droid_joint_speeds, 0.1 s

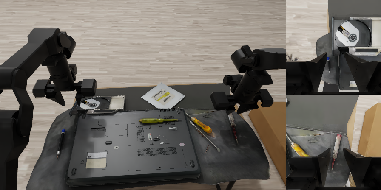R joints -2 109 77 -51 1 2, 373 -322 48, 12 -2 -99, -7 -100 1, 34. L joints -10 137 130 -82 -1 -3, 461 234 88, 3 1 -100, -11 -99 -1, 48. Camera -42 64 583, 71 -11 -70, -15 -99 0

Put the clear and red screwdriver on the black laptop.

[0.02, 0.04, -0.21, 0.30, 0.05, 0.41, 0.61, 0.00, 0.00, 0.00, 0.00, 0.00, 0.00, 0.44]
